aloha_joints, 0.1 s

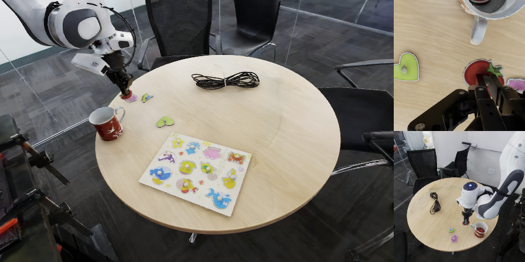R joints 19 46 2 -115 -6 162 9, 539 217 121, 0 0 -100, -27 96 0, 13. Camera 341 -493 589, 39 56 -73, 75 -65 -9
[0.328, 0.805, 0.039, -1.999, -0.112, 2.822, 0.163, 0.15]

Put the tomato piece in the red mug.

[0.394, 0.620, 0.006, -2.378, -0.128, 3.009, 0.236, 0.00]
